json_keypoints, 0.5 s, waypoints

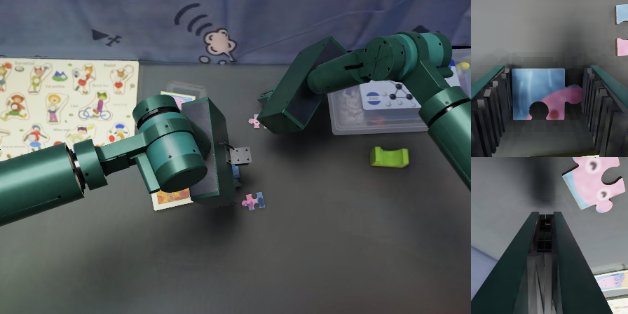R 534 -66 40, 24 39 -89, -85 53 0, 2. L 397 0 23, 2 -27 -96, -99 -13 1, 39. Camera 221 -8 714, 28 0 -96, 0 -100 0
{"right": {"points": [505.2, -112.8, 146.6, 542.8, -71.8, 39.7, 524.4, -60.4, 39.8]}, "left": {"points": [394.7, 32.9, 138.1, 368.0, -4.0, 23.2, 426.8, 3.9, 22.3]}}

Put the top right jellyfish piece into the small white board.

{"right": {"points": [485.0, -102.7, 143.9, 522.9, -61.9, 37.0, 504.4, -50.4, 37.0]}, "left": {"points": [408.8, 93.6, 153.6, 390.2, 55.7, 38.1, 443.4, 66.4, 38.8]}}
